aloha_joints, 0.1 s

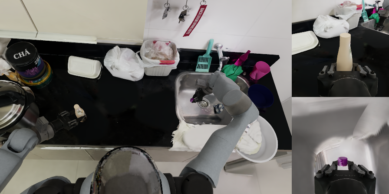R joints -149 -51 52 52 61 6 -49, 550 -462 116, 7 15 -99, 97 -23 3, 28. L joints 133 -23 -73 -126 -55 16 24, 390 225 307, 60 -62 -50, -72 -70 0, 44. Camera -7 3 1296, 44 -11 -89, -6 -99 10
[2.328, -0.399, -1.272, -2.205, -0.966, 0.272, 0.415, 0.43, -2.600, -0.892, 0.909, 0.910, 1.058, 0.100, -0.849, 0.28]

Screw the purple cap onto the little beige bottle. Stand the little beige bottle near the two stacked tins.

[2.297, -0.298, -1.238, -2.172, -0.988, 0.240, 0.433, 0.00, -2.525, -0.845, 0.908, 0.932, 1.056, 0.160, -0.928, 0.00]
